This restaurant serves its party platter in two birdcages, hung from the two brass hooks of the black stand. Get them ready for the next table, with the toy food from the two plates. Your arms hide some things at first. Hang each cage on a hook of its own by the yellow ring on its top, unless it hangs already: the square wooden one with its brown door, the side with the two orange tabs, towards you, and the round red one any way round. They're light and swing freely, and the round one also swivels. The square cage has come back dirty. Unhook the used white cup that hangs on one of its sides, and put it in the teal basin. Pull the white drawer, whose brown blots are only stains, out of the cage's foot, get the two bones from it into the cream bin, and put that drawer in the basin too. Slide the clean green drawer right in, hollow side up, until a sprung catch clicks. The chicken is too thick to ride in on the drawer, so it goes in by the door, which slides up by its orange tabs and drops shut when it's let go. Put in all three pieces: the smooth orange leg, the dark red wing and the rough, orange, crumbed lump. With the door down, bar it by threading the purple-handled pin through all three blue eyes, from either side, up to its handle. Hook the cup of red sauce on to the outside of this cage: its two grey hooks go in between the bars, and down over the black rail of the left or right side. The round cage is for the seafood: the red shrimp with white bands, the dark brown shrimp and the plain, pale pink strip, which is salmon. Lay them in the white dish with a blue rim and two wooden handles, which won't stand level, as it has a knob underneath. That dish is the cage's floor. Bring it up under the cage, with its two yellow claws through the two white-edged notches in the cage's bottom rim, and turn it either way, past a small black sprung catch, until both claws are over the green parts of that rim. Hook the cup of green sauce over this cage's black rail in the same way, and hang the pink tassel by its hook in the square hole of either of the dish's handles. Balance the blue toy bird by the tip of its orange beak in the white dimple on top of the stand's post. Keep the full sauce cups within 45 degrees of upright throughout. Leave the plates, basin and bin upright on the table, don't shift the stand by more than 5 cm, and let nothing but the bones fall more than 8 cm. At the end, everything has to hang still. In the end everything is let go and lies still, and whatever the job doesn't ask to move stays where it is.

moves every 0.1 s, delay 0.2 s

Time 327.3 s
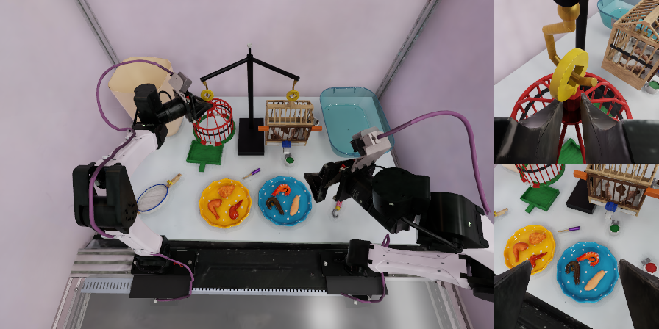C559 R538624321456530585590515542082 L464645397578508562562500421016

R492511511496491495500 L499508500
R495514521495491495500 L500509500
R494516526494490495500 L500510500
R493515530495487497500 L500510499498500501531
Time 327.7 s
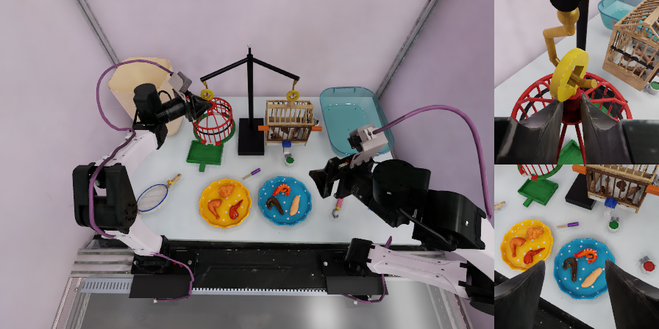C559 R540626323455534583589514543058 L464645398578507562562502421016

R491513531497483499500 L500510499497500501531
R493512533500480501500 L500510498497500500528
R494509534502478503500 L500510498497500500500
R490502523504479503500 L500510498497500500500
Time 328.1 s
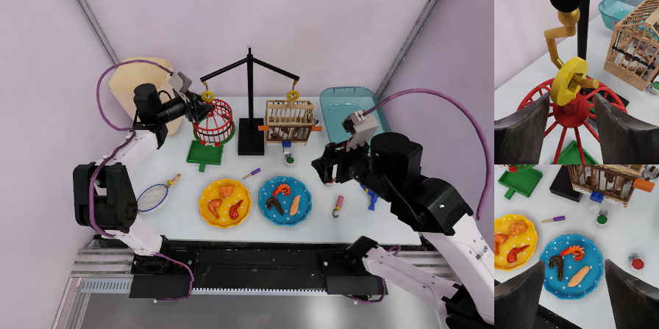C559 R544633334457543579590513542058 L464645398578507562562503421044

R492501524507478503500 L500510498497500500500
R495501526509478503500 L500510498497500500500
R501503528509481502500 L500508499
R507504531509482501500 L499504497
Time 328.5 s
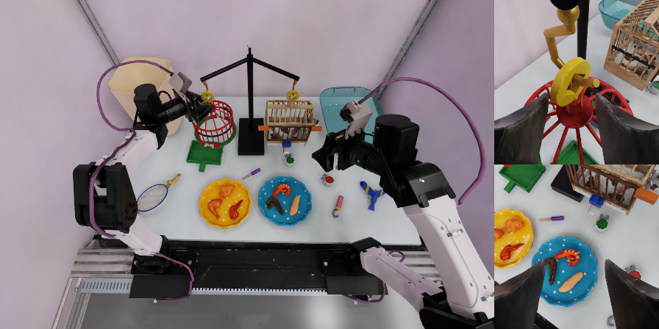C559 R545638344448545572584515551058 L464645398578507562562503421045

R506508531509480500500 L498500495499501500500
R510510532510480500500 L498497493
R506505523510484500500 L498495493
R505503521511483500500 L495493491499501500500
